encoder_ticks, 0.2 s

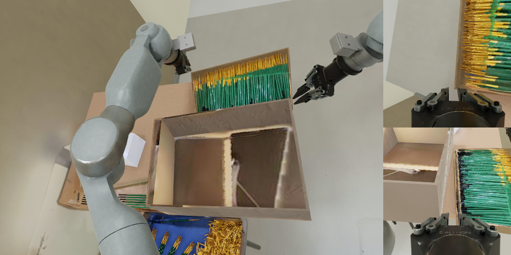R joints -149 -77 94 43 67 5 -66, 599 83 78, -14 71 -69, 97 22 3, 18. L joints 143 54 -92 -38 -25 14 54, 745 452 82, 38 11 -92, -89 -24 -40, 18. Camera 153 3 858, 38 42 -83, 18 -91 -38
351,1169,3121,2540,2806,2109,1297,18,3671,2664,996,1614,1761,2209,2657,18

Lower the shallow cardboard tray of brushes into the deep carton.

323,1097,3125,2449,2804,2119,1272,18,3696,2710,1006,1679,1772,2184,2660,18
